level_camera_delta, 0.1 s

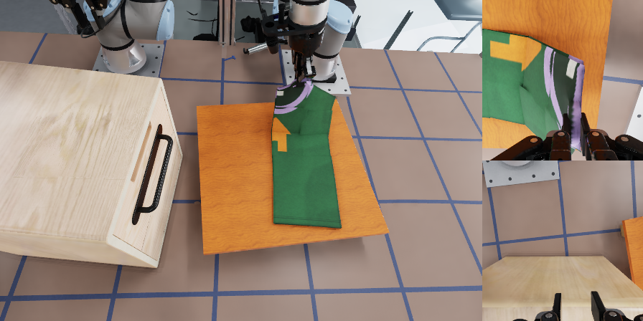R -263 305 461, 0 100 0, 100 0 -5, 31. L 183 466 502, 17 99 1, -14 2 99, 12. Camera 713, 6 87 48, 100 -6 0

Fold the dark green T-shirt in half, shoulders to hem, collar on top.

R500500500500500500499 L494433428505511491488
